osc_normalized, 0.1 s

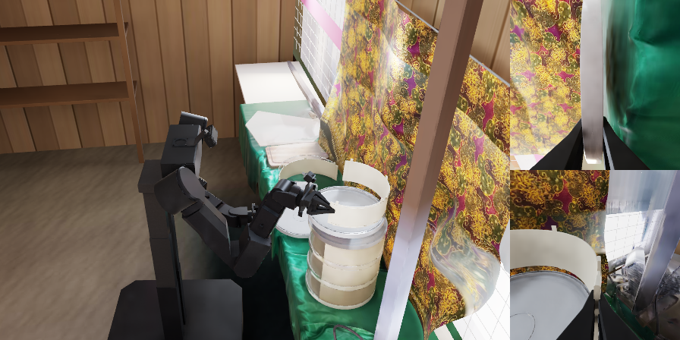R 596 -273 429, 88 -47 -9, -47 -88 1, 2. L 441 164 38, 100 5 -3, -3 3 -100, 17. Base. Camera 339 -1465 1397, 1 83 -56, 100 -2 0

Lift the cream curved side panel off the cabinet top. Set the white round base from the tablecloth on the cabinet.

[0.020, 0.030, 0.059, -0.001, 0.005, 0.056, 1.00, 0.009, -0.011, 0.149, -0.013, -0.010, 0.002, 1.00, 0.000, 0.000, 0.000]
